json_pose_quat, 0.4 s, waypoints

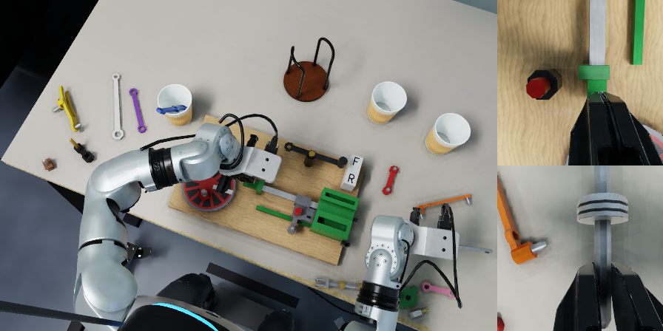R 346 -278 48, 32 -48 -82, -94 -28 -21, 9. L 309 61 81, 6 -38 -92, -99 -11 -2, 0. Camera 61 -52 944, 30 14 -94, 43 -90 0
{"right": {"position": [0.346, -0.278, 0.048], "rotation": [0.091, 0.746, -0.593, 0.289], "gripper": 0.009}, "left": {"position": [0.309, 0.061, 0.081], "rotation": [0.123, 0.727, -0.657, 0.154], "gripper": 0.000}}

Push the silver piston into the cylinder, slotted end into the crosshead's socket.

{"right": {"position": [0.339, -0.291, 0.060], "rotation": [0.115, 0.839, -0.388, 0.363], "gripper": 0.000}, "left": {"position": [0.293, -0.004, 0.068], "rotation": [0.143, 0.726, -0.653, 0.164]}}
